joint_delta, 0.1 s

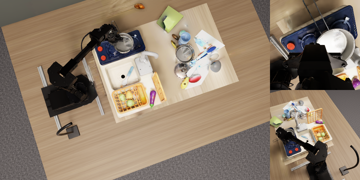R joints 33 0 14 -3 73 -33, 254 158 181, 8 -3 -100, 91 -40 9, 3. Camera 222 -209 1243, 5 11 -99, 95 -32 1

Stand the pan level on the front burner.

R547457560492488577497
